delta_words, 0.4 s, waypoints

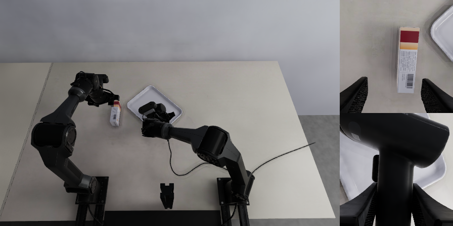R -46 873 426, 9 84 53, 88 -32 35, 36. L -303 812 480, 0 99 15, 100 0 1, 61. Camera 956, 0 88 47, 100 0 0

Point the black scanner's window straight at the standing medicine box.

R right 69 up 16 away 14 tipnear 1 ccw 3 tipleft 6 close 11 L right 5 down 2 away 4 cw 1 open 1
